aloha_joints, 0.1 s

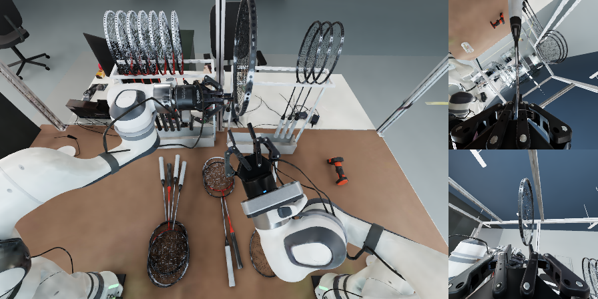R joints 46 -27 20 -129 -132 122 122, 311 -39 765, 77 35 53, 30 -94 17, 46. L joints -29 1 -9 -94 -93 130 -50, 484 -24 721, 6 -100 0, 83 5 56, 8. Camera 6 8 1116, 58 -2 -81, 1 -100 3
[-0.513, 0.010, -0.155, -1.642, -1.625, 2.265, -0.877, 0.09, 0.810, -0.472, 0.348, -2.244, -2.308, 2.125, 2.136, 0.53]

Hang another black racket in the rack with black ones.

[-0.513, 0.010, -0.155, -1.642, -1.625, 2.265, -0.877, 0.00, 0.803, -0.450, 0.369, -2.227, -2.272, 2.078, 2.116, 0.52]
